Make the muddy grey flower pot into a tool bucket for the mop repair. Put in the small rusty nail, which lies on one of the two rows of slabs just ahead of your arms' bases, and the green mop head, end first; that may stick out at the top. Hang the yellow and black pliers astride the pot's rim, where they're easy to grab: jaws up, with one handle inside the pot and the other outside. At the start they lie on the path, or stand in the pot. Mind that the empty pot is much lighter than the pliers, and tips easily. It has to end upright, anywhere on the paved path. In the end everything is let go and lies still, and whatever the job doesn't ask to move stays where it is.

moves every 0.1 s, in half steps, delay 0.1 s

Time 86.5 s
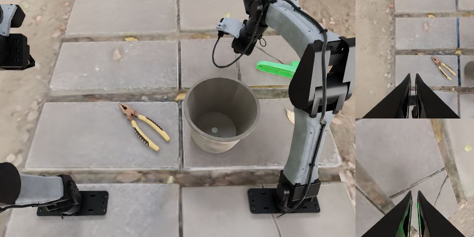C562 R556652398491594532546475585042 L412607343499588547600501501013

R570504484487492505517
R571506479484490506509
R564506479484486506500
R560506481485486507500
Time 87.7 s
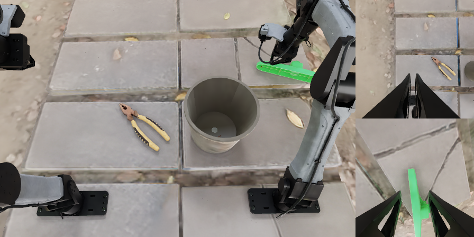C562 R587655392485597517540490591055 L412607343499588547600501501013

R519506487493492507500
R512506486493492507500
R508506489493492507500
R510506490493492507500
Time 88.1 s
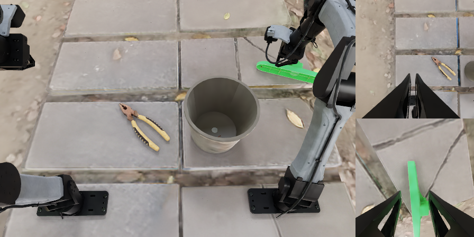C562 R591656391483598514538493592055 L412607343499588547600501501013

R510506490494492508500
R510504490493494510500
R510504490493494510500
R503502492494494508500
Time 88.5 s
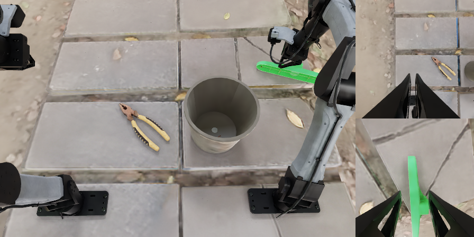C562 R594656391482598512537495593055 L412607343499588547600501501013

R497502490495496507500
R491502491495496507500
R492502494495496507500
R492502494495498507500
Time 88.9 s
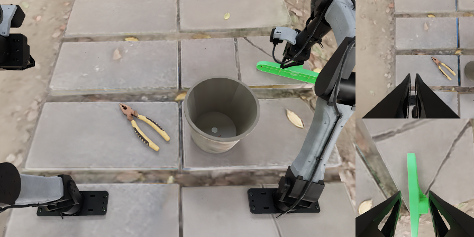C562 R594657390481597512536496593055 L412607343499588547600501501013

R492500494497498505500
R493500495
R495500497
hold
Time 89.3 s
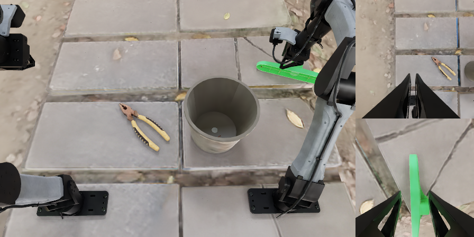C562 R593657389479597510535498594055 L412607343499588547600501501013

hold
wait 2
R497518505
R493536507
R493538507
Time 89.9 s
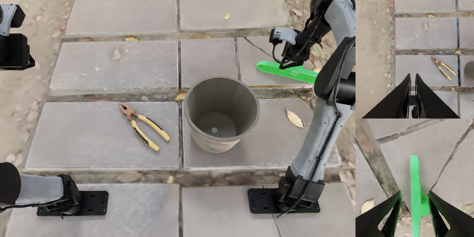C562 R593657390479597510535498594055 L412607343499588547600501501013

R494544505
R494540508
R494540508
R493538507
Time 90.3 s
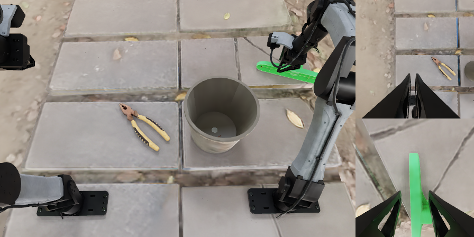C562 R593663390479597509535499594055 L412607343499588547600501501013

R493528507
R491524506
R491524506
R490528503
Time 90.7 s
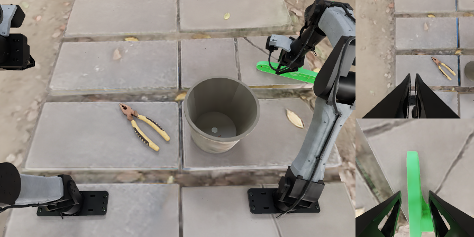C562 R593666390479597510535498594055 L412607343499588547600501501013

R490530503
R490528503
R490522503
R492516501
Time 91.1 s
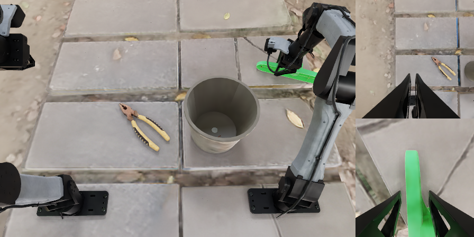C562 R593668391479597510535498594055 L412607343499588547600501501013

R493514500
R491512499
R491510499
R496504502
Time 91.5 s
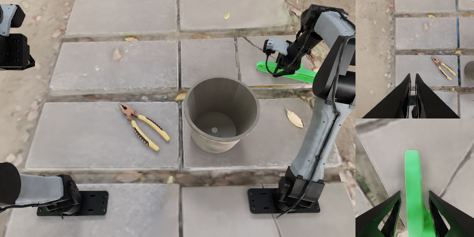C562 R592670390479597510535498594055 L412607343499588547600501501013

R499500502
hold
hold
hold
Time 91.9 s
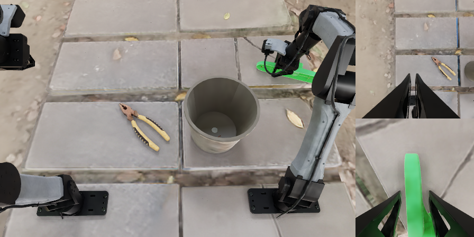C562 R592670391479597510535498594055 L412607343499588547600501501013

hold
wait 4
R501500498498500499460
R502500497498500499460
R501500498500500500463
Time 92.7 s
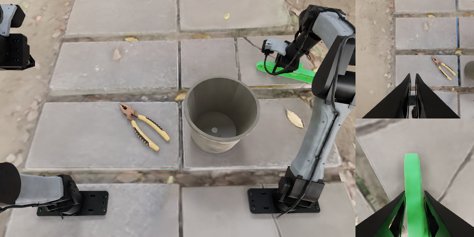C562 R592670391479597510535498594024 L412607343499588547600501501013

R502500497498500499477
R501498498498500499477
R501500498500500500477
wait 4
R500478497500502500490
R500458497500506500490
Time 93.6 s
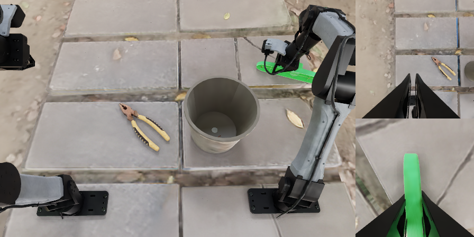C562 R592670391479597510535498594024 L412607343499588547600501501013

R492432497503516500490
R487406501507526497490
R479388502512532496490
R470370504516534494490
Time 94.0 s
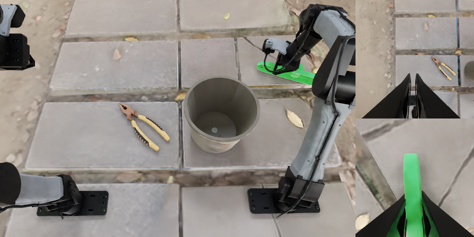C562 R590666388479597508544503590024 L412607343499588547600501501013

R463366503518536495490
R461376497515536496490
R462386495514538498490
R461390492514538498490
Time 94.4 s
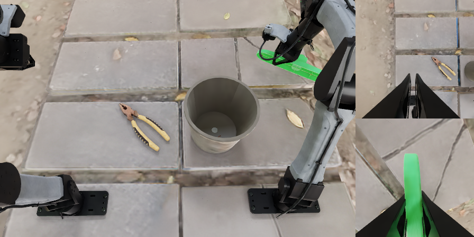C562 R584651387482597514557498582023 L412607343499588547600501501013

R461388492517538497490
R460384491518538498490
R458384490521538498490
R459384488523538499490
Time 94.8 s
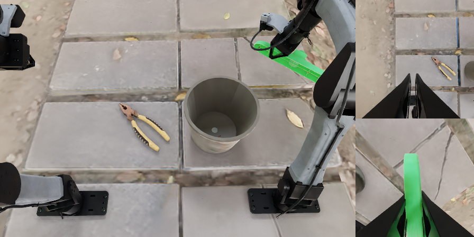C562 R577640384486597519570496572023 L412607343499588547600501501013

R459388486522538501490
R459388486522538501490
R459390486523538502490
R458390483526538501490
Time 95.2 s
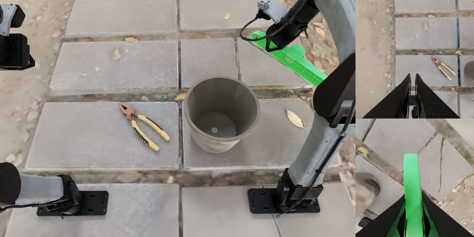C562 R569628381490596525580493560023 L412607343499588547600501501013

R459392478528540502490
R459390478528540502490
R461390480531540505490
R461392480531542505490
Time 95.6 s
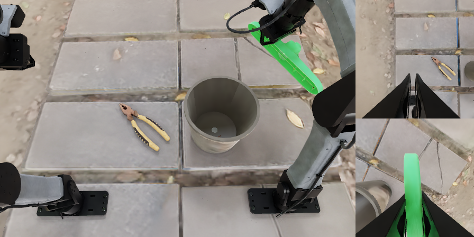C562 R561617377494594532588490546023 L412607343499588547600501501013

R461398475533544506490
R460396474534544507490
R457400474539548510490
R456402476544550511490
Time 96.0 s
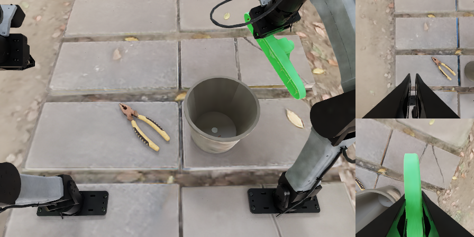C562 R552608372499591541595488530023 L412607343499588547600501501013

R456410479547552513490
R460418487547552513490
R478434499541542512490
R481446509541540512490
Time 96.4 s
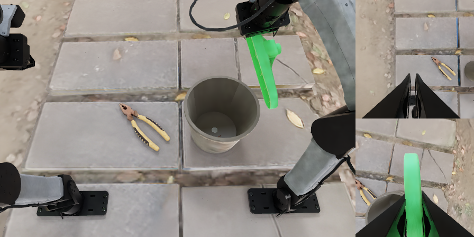C562 R543600366505585552599488511023 L412607343499588547600501501013

R482454512541538512490
R480452511544536511490
R482448512541528512490
R490446515540526513490
